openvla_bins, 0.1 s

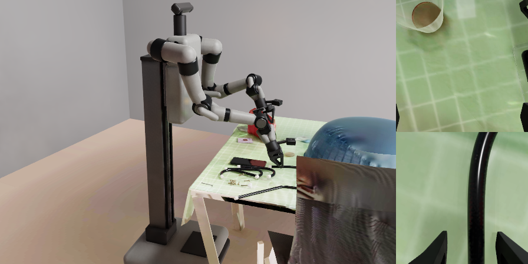R 400 156 1887, 44 85 28, -8 35 -93, 35. L 358 -43 1999, 34 93 9, -56 28 -78, 89. Base. Camera 813, 0 -94 -34

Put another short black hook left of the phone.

131 118 124 127 129 125 101 128 128 128 128 128 128 252 128 128 128
